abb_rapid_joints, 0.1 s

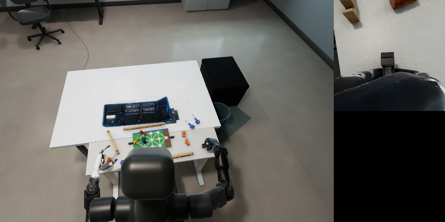R joints -18 -37 -2 4 -43 12 55, 431 -367 20, 4 49 -87, 100 -10 -1, 14, tips -33 90 167, -35 131 177, -33 94 115, -52 94 112, -70 99 108. L joints 15 22 18 -37 -6 16 -15, 322 257 187, 54 -84 -5, 82 52 25, 86, tips 2 72 166, 4 172 177, 14 99 111, 32 102 111, 50 107 111. Camera -87 -48 1237, 57 -3 -82, -3 -100 2
T_ROB_R: MoveAbsJ [-17.8,-37.0,-2.1,4.2,-43.3,12.4,54.8], vmax, fine, tool0;
T_ROB_R: g_MoveTo 14.0;
T_ROB_R: Set_thumb [-32.9,89.7,166.9];
T_ROB_R: Set_index [-35.5,130.6,176.7];
T_ROB_R: Set_middle [-33.2,93.8,115.3];
T_ROB_R: Set_ring [-51.8,94.4,112.5];
T_ROB_R: Set_little [-70.1,98.6,108.5];
T_ROB_L: MoveAbsJ [15.0,22.1,18.1,-36.8,-5.9,15.9,-14.5], vmax, fine, tool0;
T_ROB_L: g_MoveTo 86.0;
T_ROB_L: Set_thumb [2.2,71.7,166.3];
T_ROB_L: Set_index [3.7,172.3,176.8];
T_ROB_L: Set_middle [13.5,99.0,111.3];
T_ROB_L: Set_ring [32.1,102.4,110.9];
T_ROB_L: Set_little [49.5,107.0,110.5];

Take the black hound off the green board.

T_ROB_R: MoveAbsJ [-17.7,-36.8,-1.8,4.3,-43.6,12.4,54.6], vmax, fine, tool0;
T_ROB_R: g_MoveTo 5.8;
T_ROB_R: Set_thumb [-32.9,89.6,166.9];
T_ROB_L: g_MoveTo 85.4;
